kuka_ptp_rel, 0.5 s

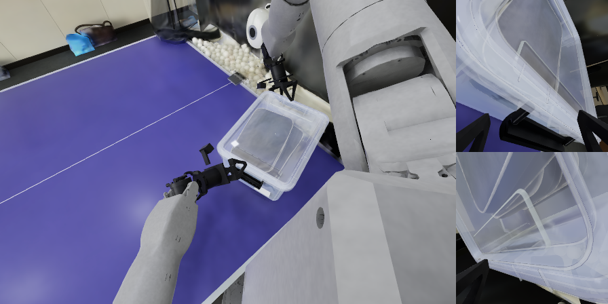R joints 37 -112 54 73 -71 8 74, 35 -758 165, -44 53 -73, 33 -66 -68, 90. L joints 51 1 -97 -85 89 40 18, 200 -388 159, -61 -68 -41, -63 10 77, 90. Torso joints -255. Base. Head -80 56. Camera 168 -49 775, 9 -54 -84, -99 -17 0

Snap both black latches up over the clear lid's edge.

R: PTP_REL {A1 -0.11, A2 0.01, A3 1.94, A4 1.23, A5 -0.23, A6 0.63, A7 -1.30}
R: GRIP(89.4)
L: PTP_REL {A1 -0.57, A2 0.14, A3 -0.05, A4 -1.50, A5 0.11, A6 0.16, A7 -1.52}
L: GRIP(89.4)
